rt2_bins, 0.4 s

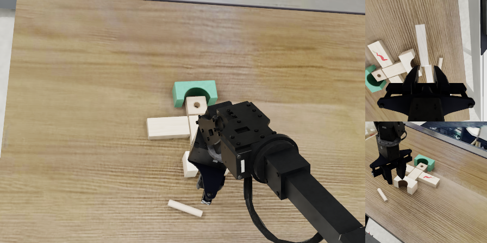R 213 61 67, -2 -1 -100, -95 30 1, 27. Camera -8 212 738, 39 -16 -90, -6 -99 15

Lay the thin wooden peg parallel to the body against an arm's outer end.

0 115 131 113 127 129 120 135
